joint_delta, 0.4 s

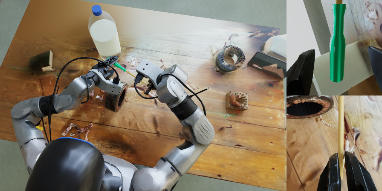R joints -81 -53 45 -1 26 75 69, 323 -96 168, 14 41 -90, 92 -39 -4, 6. L joints -65 57 -58 -27 25 39 -40, 381 47 175, 79 -40 -47, -38 29 -88, 57. Camera 85 -111 797, 30 5 -95, 16 -99 0

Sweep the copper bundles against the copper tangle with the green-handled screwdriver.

R500500500500500500500494 L497499502501501498501501
